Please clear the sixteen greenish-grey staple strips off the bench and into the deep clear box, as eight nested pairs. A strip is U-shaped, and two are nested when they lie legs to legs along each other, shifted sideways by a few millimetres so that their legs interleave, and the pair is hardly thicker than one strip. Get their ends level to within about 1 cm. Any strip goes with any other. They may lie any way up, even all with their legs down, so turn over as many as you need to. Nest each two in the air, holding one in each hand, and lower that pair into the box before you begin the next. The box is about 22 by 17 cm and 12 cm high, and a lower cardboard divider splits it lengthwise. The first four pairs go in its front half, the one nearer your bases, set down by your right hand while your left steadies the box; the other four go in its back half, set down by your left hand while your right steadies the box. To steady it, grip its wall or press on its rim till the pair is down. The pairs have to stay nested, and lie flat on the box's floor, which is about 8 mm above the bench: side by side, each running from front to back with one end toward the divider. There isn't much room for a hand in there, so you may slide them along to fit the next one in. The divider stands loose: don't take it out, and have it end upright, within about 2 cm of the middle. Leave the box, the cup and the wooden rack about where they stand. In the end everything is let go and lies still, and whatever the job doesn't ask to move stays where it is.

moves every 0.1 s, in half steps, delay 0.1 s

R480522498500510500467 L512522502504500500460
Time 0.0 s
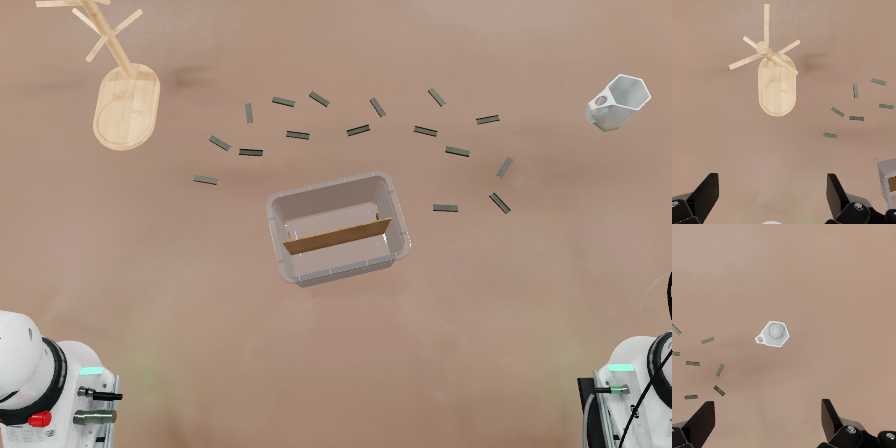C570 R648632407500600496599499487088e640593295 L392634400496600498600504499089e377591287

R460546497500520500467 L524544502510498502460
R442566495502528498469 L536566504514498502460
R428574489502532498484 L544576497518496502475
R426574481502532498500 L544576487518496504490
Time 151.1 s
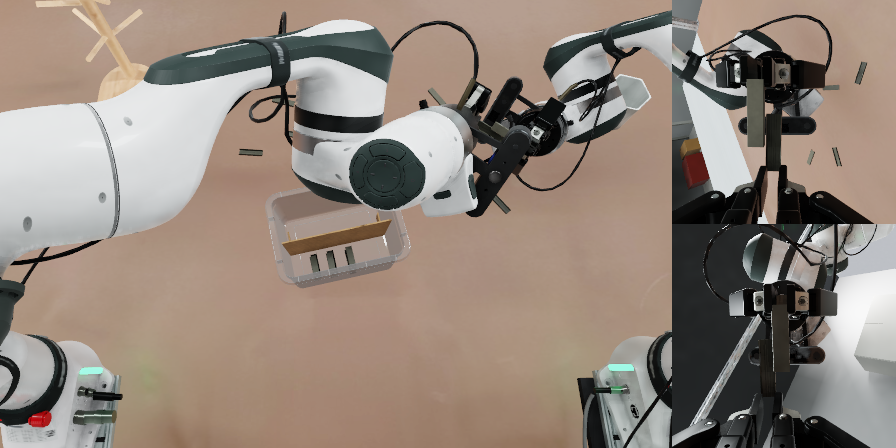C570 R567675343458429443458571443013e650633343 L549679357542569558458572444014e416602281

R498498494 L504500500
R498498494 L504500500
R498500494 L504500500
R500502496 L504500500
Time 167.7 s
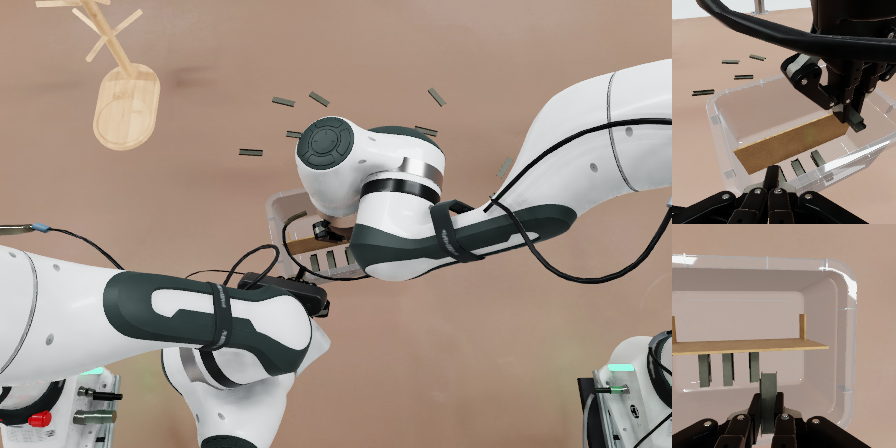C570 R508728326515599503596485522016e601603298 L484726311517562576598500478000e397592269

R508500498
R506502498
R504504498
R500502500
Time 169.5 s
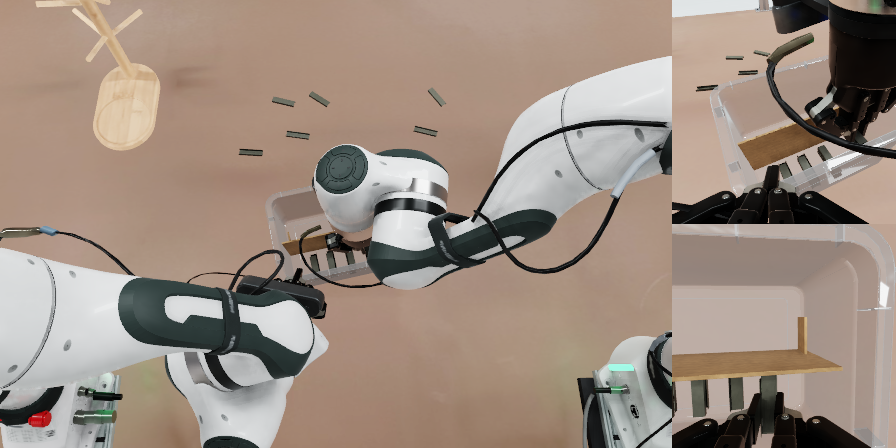C570 R513747328515599504596485522016e596608304 L482730312515562577598501480000e400593268

R492544498 L508512500
R492542498 L506512500
R494542498 L506512498
R494540496 L504512498
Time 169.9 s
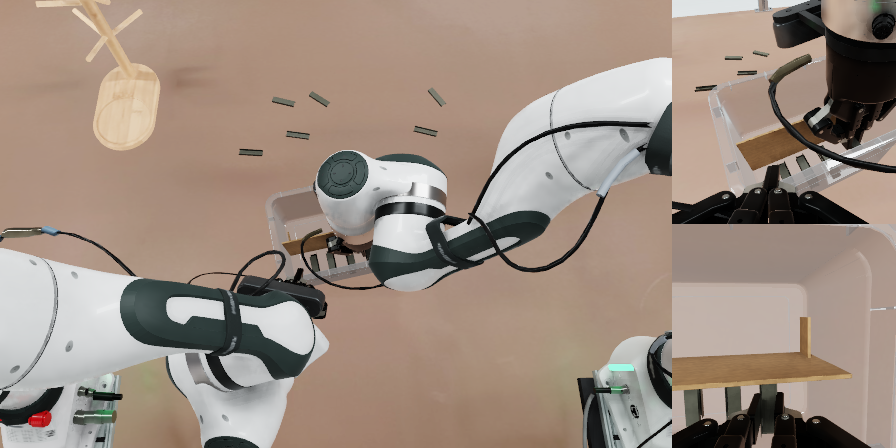C570 R513751328515599504596485522016e595610305 L483730312516562577598501479000e400593268

R494540496 L504512498
R494540496 L504512498
R492534496 L502512498
R492534496 L500512498
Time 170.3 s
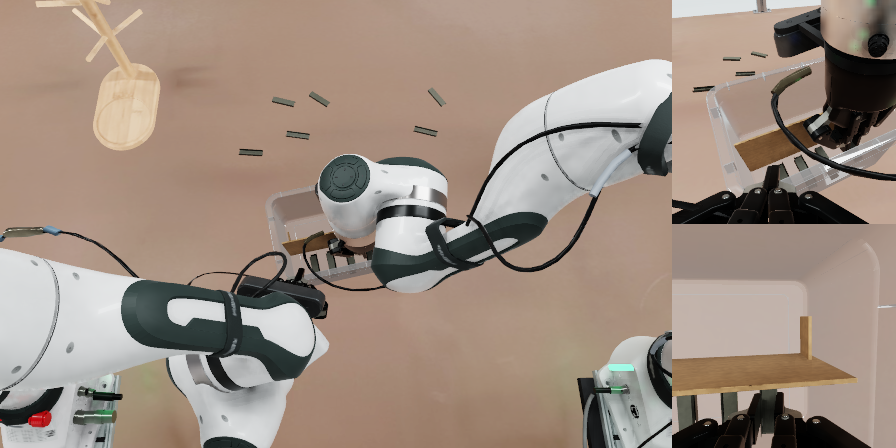C570 R514753328515599504596485522016e594611305 L483730312517561577598500479000e401594268

R492532496 L500512498
R492532496 L498512498
R494530496 L498512498
R492528496 L498512498
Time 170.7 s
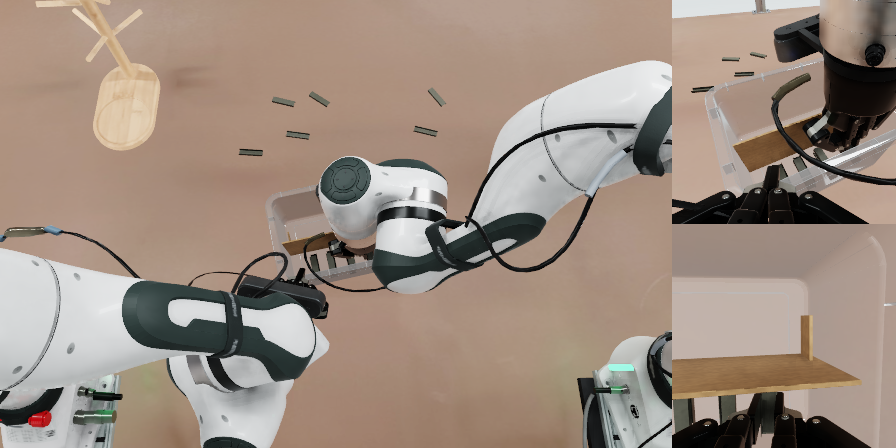C570 R514754328515599504596485522016e594612306 L483730312517561577598500479000e401594268

R492526496 L498512498
R492524496 L498512498
R492524496 L498512498
R492524498 L498512498
R492522498 L498512498
R492516500 L498512498
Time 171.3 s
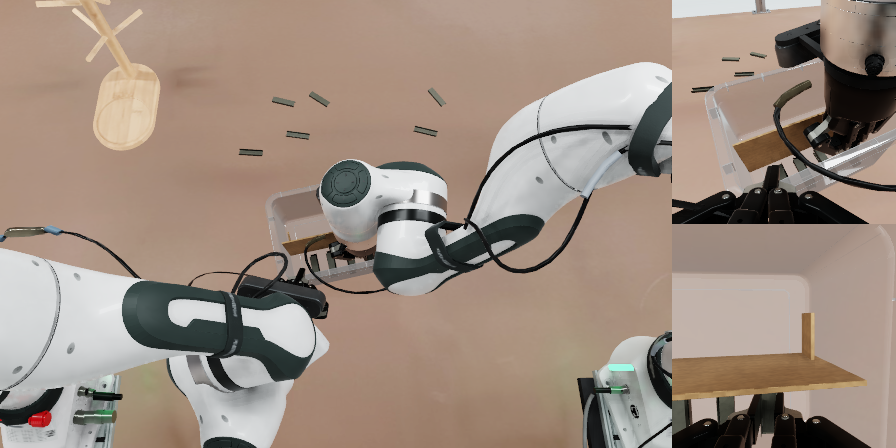C570 R514756327515599504596485522016e593612306 L483730312517561577598500479001e401594268

R490508502 L498512498
R490500504 L498512498
R492496504 L498512498
R498496502 L498512498
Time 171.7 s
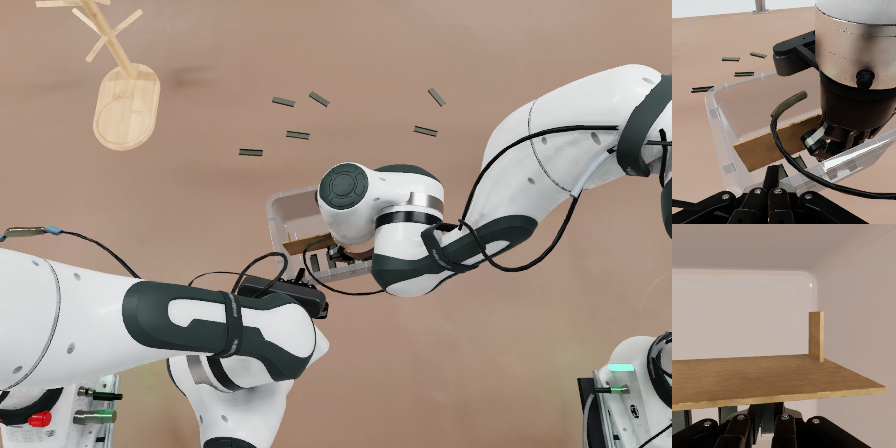C570 R513758327515599503596485522016e592614307 L483730312517561577598500479000e401594268

R502496500 L498512498
R504498500 L498512498
R506498500 L498512498
R506498500 L498512498
R504498500 L498512498
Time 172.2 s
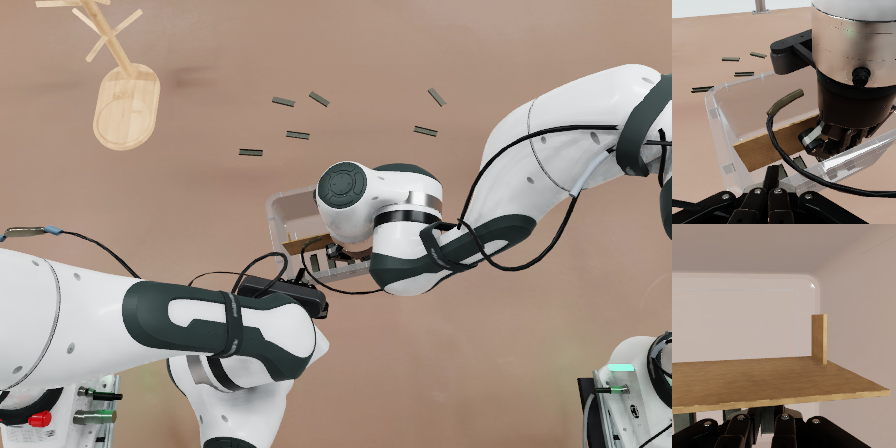C570 R513758327515599503596485522016e591614307 L483730312517561577598500478001e401594268

L498512498
L498512498
L498512498
L498512498
R500498500500500502514 L498512498
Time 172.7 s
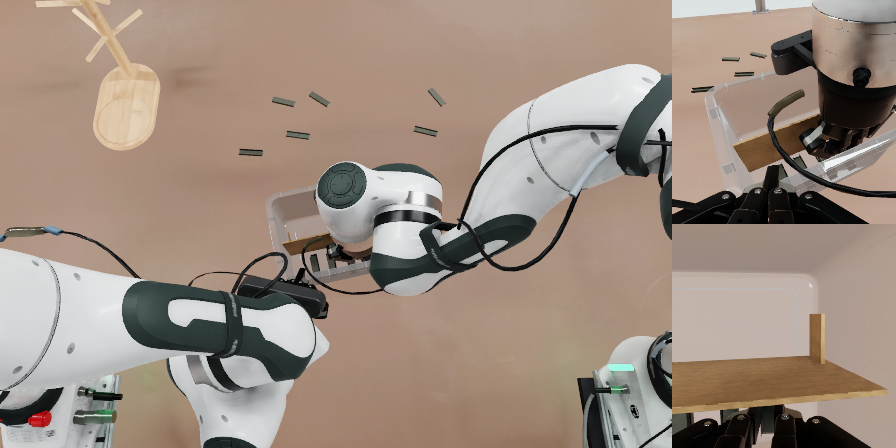C570 R513758327515599503596484522016e591614307 L483730312517561577598500478001e401594268

L498512498
L498512498
R500498500500500502496 L498512498
R500498500500500502489 L498512498
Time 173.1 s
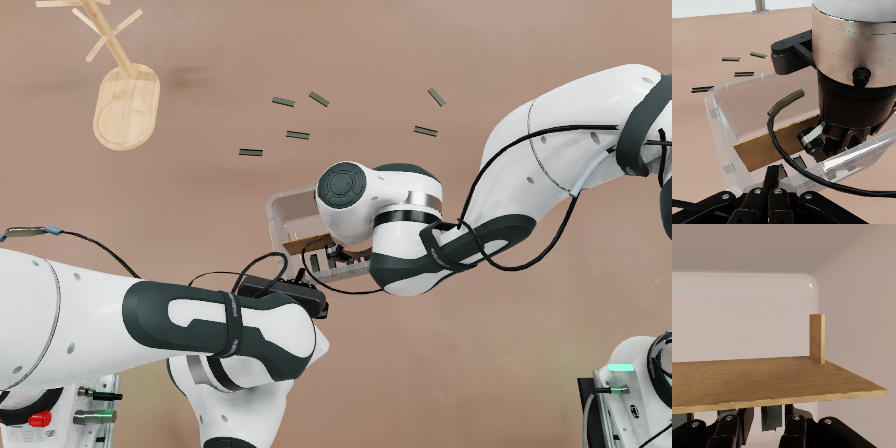C570 R513758327515599503596484522029e591614307 L483730312517561577598500478001e401594268

R500498500500500502491 L498512498
L498512498
L498512498
L498512498
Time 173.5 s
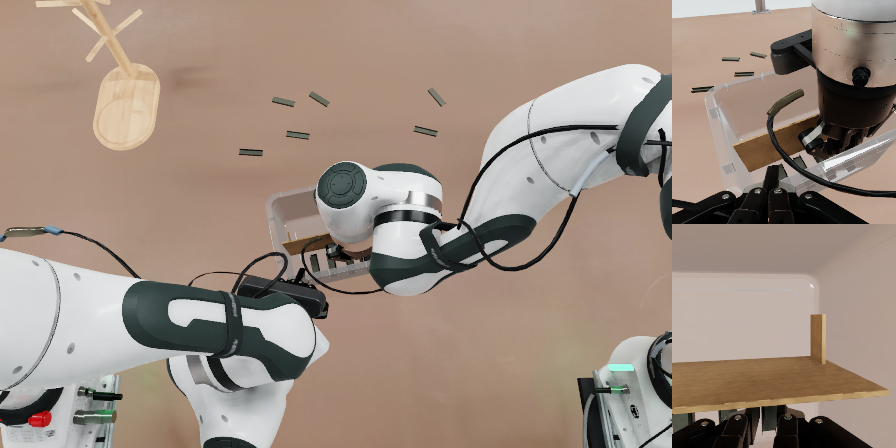C570 R513758327515599503596485522019e591614307 L483730312517561577598500478001e401594268

R504498500 L498512498
R504498500 L498512498
R506498500 L498512498
R506498500 L498512498
R502468498 L498512498498502502540
R496438498 L498512498498502502540
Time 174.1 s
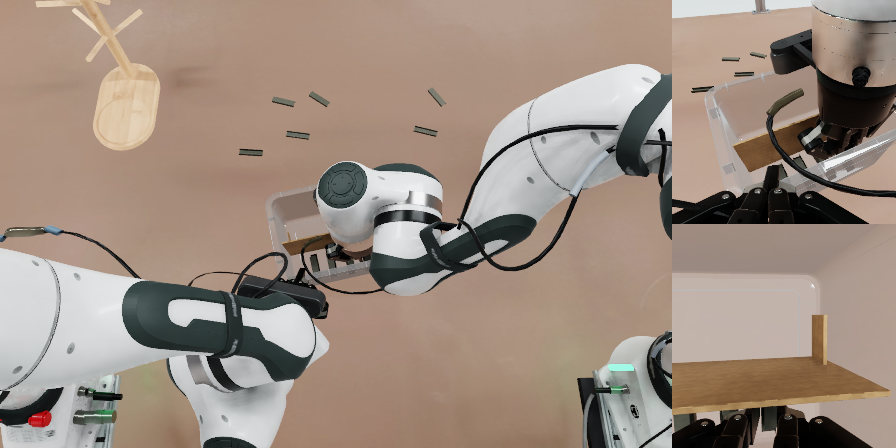C570 R513758327514599503596485522019e592613307 L483730312517561577598500478001e401594268

R492412496 L498512498498500502540
R492396488 L492512500498498502540
R492388484 L488512500498498502531
R492392482494498496500 L486510502498498502519
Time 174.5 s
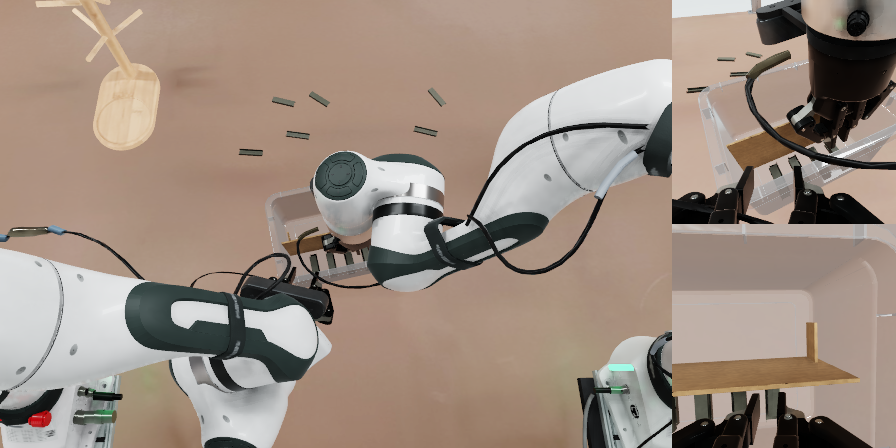C570 R511748329513599506597486521019e595609304 L485730311518561577597500477043e401594268

R490394484494498496536 L488508502498498502507
R486396484492498498536 L488506502
R484400486492498498535 L488506502
R484386492490488500522 L486468494492492496500
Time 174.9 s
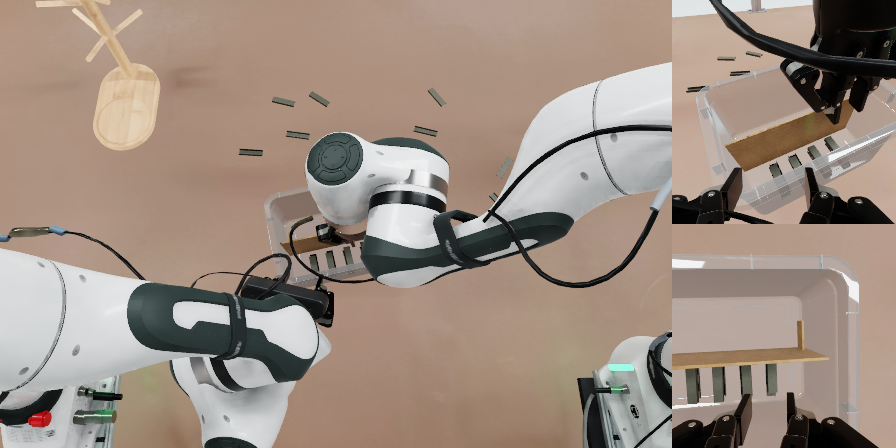C570 R510732328514599507597485520039e600604298 L485730311518561577597500477056e401594268

R486372498488478500510 L482430488484486490500
R504402522486470500500 L478416504478478484500
R523438544486468502500 L478406522474476480500
R533476554488472502500 L474410536474478482500
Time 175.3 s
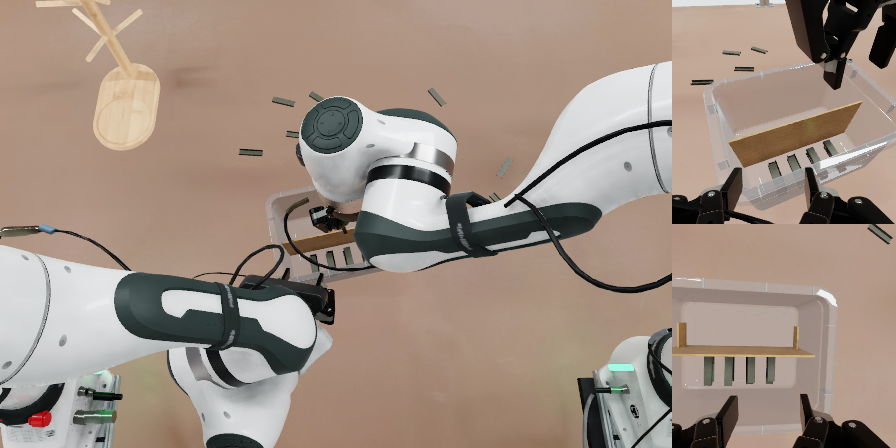C570 R509717331513599507595486529055e605600295 L485727311517564575598494484056e398593269

R543502559486472502500 L465434554472478484500
R547512559486472502500 L461458563472478484500
R545512557488472504500 L461474567472478486500
R545506561490472506500 L465482570474478486500
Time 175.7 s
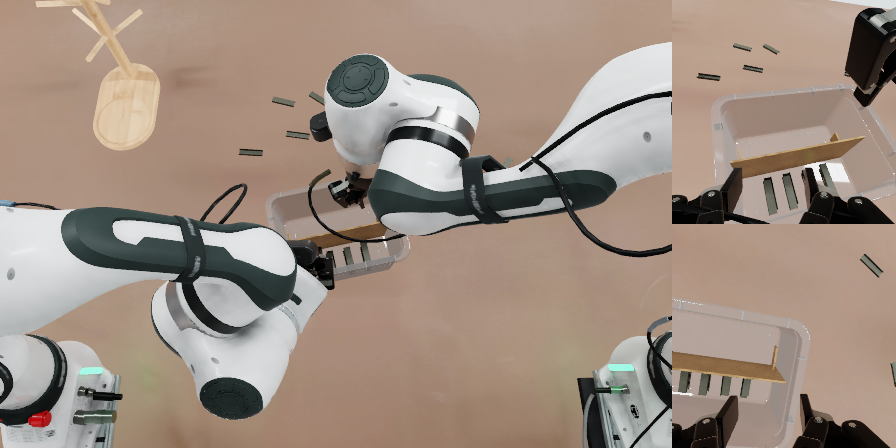C570 R517716342513599505590486541055e609599296 L484720320516571569598482496056e389591273

R545500563490470506500 L469480568474478486500
R545496561490470506500 L473478566476478486500
R545494563490470506500 L479474568476476486500
R545494565490472506500 L485470570476476486500
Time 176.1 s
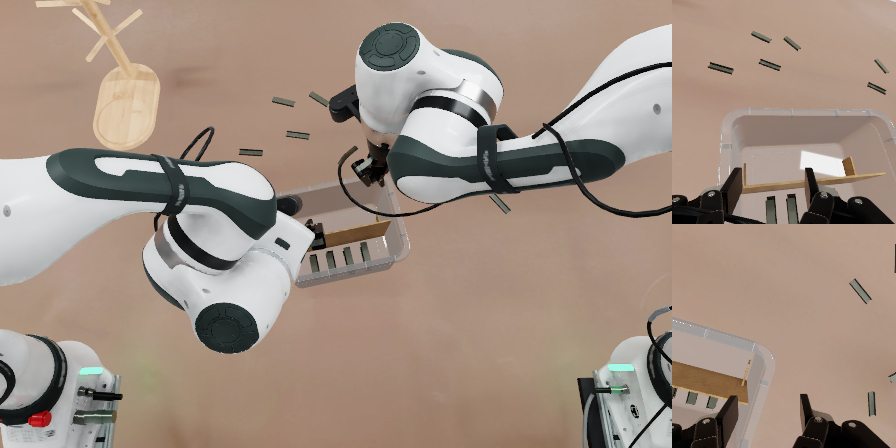C570 R525718354511599504584488553055e612598299 L480722331513578562596475511056e387591277

R543496565492472508500 L489468572478476486500
R543498565492472508500 L491470574478476488500
R543498565492470508500 L491474576478476488500
R543498563492470506500 L493478576478478488500
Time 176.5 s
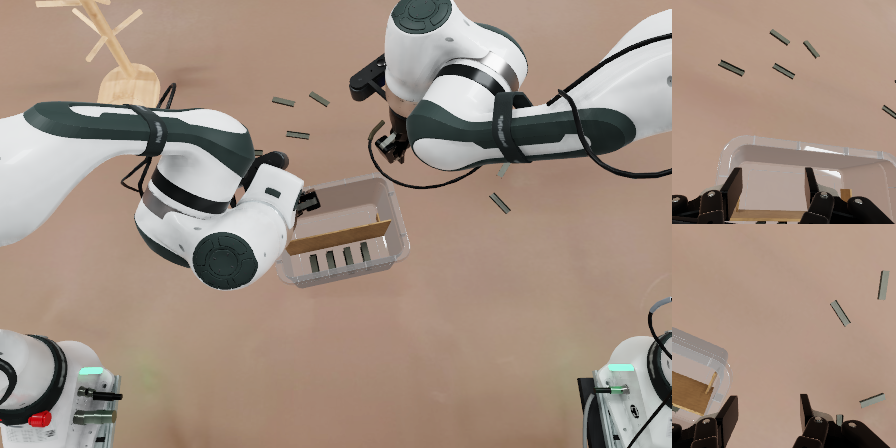C570 R533718366509599504576490564055e615598301 L478721342511583554591470527056e386591279

R541502565492470508500 L495484578478476490500
R539506567492472508500 L497488580478476490500
R535510566490472508500 L499488578480476492500
R531528564490472508500 L501490580480476492500
